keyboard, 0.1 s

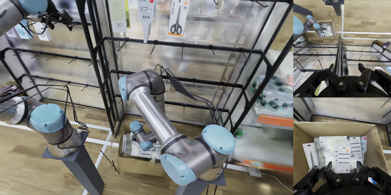R -26 1154 669, 15 97 18, 98 -13 -15, 88. L -403 308 786, 6 88 47, -99 -1 14, 87. Camera 1453, 0 70 71, 100 0 0

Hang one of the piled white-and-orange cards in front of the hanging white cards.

R> f2
